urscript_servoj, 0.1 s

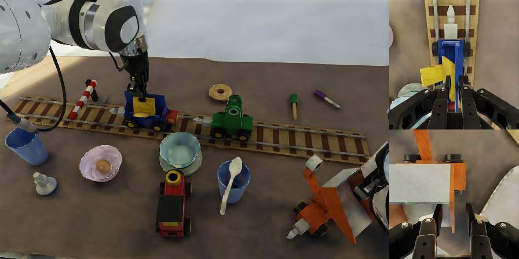R joints 2 -41 9 -162 9 124 -34, 322 -332 140, 5 4 -100, 63 -77 0, 32. L joints -29 18 10 -101 -4 116 -99, 601 233 124, -3 0 -100, 100 -8 -3, 16. Camera 9 2 705, 63 8 -77, 9 -100 -3
servoj([0.0408, -0.7211, 0.1488, -2.8294, 0.1598, 2.1601, -0.5910]) # right
rq_move(163) # right
servoj([-0.5080, 0.3112, 0.1788, -1.7699, -0.0707, 2.0306, -1.7218]) # left
rq_move(209) # left

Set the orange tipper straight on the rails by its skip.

servoj([0.0458, -0.7122, 0.1508, -2.8131, 0.1640, 2.1505, -0.5888]) # right
rq_move(255) # left
